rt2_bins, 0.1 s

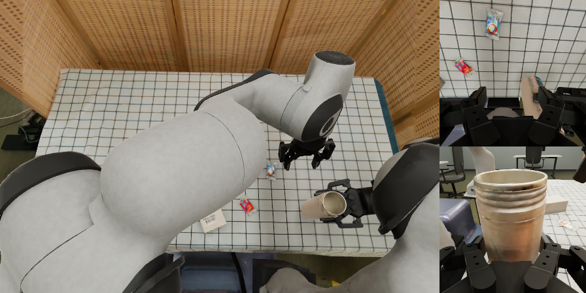R 251 -316 148, -14 94 -30, 99 15 0, 63. L 356 -242 211, -34 -9 -94, 10 -99 6, 68. Camera 149 -17 863, 36 1 -93, 5 -100 1

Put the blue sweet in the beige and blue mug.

0 128 128 128 128 128 128 186 130 130 117 130 115 125 52
